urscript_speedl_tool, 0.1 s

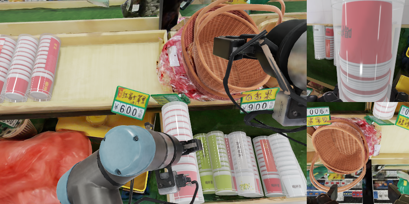R 168 239 311, -5 53 85, -100 0 -6, 88. L 76 554 230, 39 85 35, -90 43 -3, 78. Camera 1046, 0 81 59, 100 0 0

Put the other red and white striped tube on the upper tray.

speedl(in_tool([0.000, 0.000, 0.000, 0.00, 0.00, 0.00]), a=5) # right
rq_move(0) # right
speedl(in_tool([-0.057, 0.056, -0.085, 0.02, 0.00, -0.01]), a=5) # left
rq_move(146) # left
